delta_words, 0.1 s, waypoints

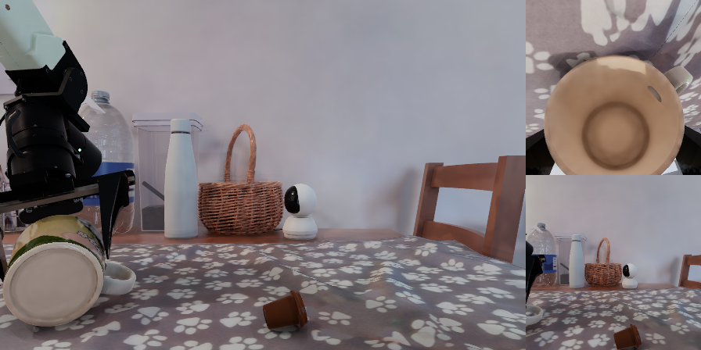R -189 76 324, 41 78 -47, 88 -20 43, 78. Camera 131, 0 0 100, 100 1 0

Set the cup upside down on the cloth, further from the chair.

R down 2 tipaway 1 tipleft 1 open 9
